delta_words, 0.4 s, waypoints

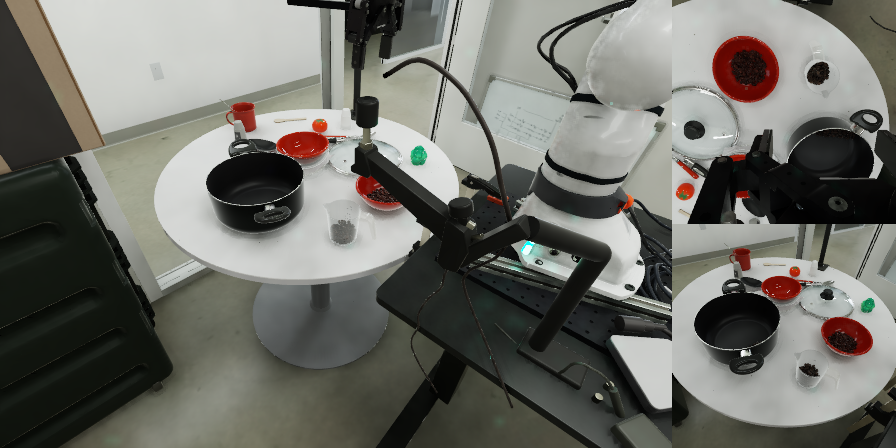R 65 202 691, -7 100 1, -58 -4 -81, 88. Camera 597, 0 65 76, 100 0 0

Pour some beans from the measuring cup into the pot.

R left 31 down 110 away 12 tipaway 4 ccw 3 tipleft 1
